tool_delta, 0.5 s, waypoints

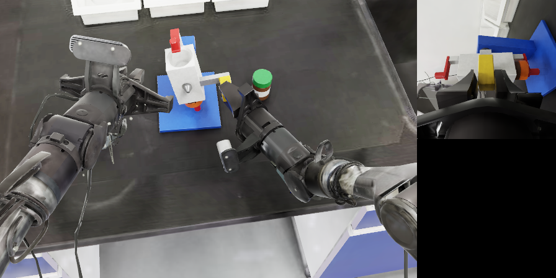R 34 680 523, -59 10 80, 15 99 -1, 20. L -122 568 473, 21 48 85, -97 0 24, 6. Camera 819, 0 85 53, 100 0 0

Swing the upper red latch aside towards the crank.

R502513499508533514497 L486457541507497504499
